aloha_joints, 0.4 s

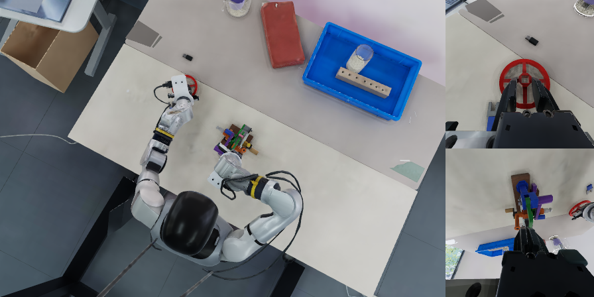R joints -123 -49 97 -33 6 20 68, 253 -22 183, 40 1 -92, 24 96 11, 0. L joints -47 25 -5 33 -59 37 47, 430 247 44, 64 36 -68, 54 -84 6, 22. Camera 49 -72 1468, 16 7 -98, 40 -91 0
[-0.819, 0.440, -0.086, 0.571, -1.022, 0.648, 0.812, 0.27, -2.143, -0.856, 1.691, -0.575, 0.106, 0.356, 1.182, 0.00]

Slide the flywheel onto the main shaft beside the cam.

[-0.647, 0.489, 0.075, 0.289, -1.277, 0.780, 0.741, 0.00, -2.010, -1.117, 1.649, -0.720, 0.202, 0.454, 1.008, 0.00]
